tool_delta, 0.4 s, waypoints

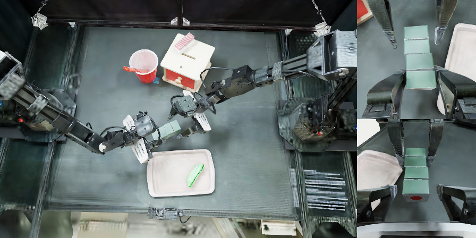R -10 808 266, -72 60 -35, -44 0 90, 64. L -60 809 240, 71 62 33, 42 0 -91, 37. Camera 878, 0 94 34, 100 0 0

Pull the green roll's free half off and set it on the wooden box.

R512499511500502498496 L504501498500501500481
